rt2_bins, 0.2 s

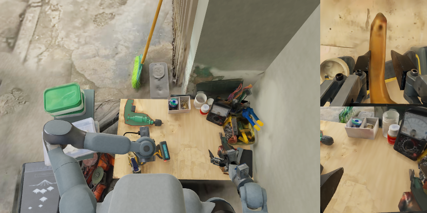R 303 -322 227, 79 24 -57, 29 -96 -1, 101. L 358 47 122, 32 3 -95, 8 -100 -1, 27. Camera 57 -23 1326, 39 -1 -92, -1 -100 0

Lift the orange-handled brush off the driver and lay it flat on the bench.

0 128 128 128 128 128 128 0 127 91 143 129 127 100 255
